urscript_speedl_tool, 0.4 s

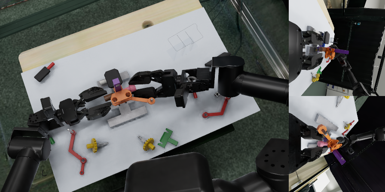R -31 971 314, -95 31 -3, -25 -71 66, 28. L -128 973 272, 92 2 38, 38 -15 -91, 37. Camera 1046, 1 96 28, 100 -1 0

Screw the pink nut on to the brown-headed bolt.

speedl(in_tool([0.001, 0.000, 0.001, 0.00, 0.00, 0.00]), a=5) # right
rq_move(255) # right
speedl(in_tool([0.001, 0.001, -0.001, 0.01, -0.02, -1.59]), a=5) # left
rq_move(130) # left
